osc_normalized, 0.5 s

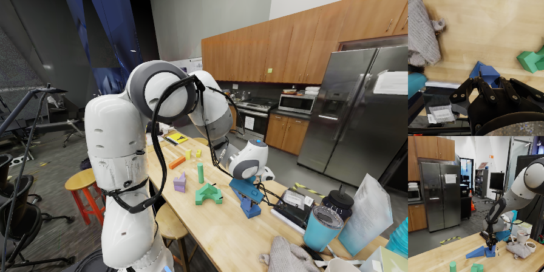R 394 -248 84, 0 2 -100, 22 98 2, 36. Camera -103 -315 688, 77 47 -44, 50 -86 -5

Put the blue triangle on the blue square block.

[0.002, 0.003, -0.035, 0.000, 0.000, 0.000, 0.99]
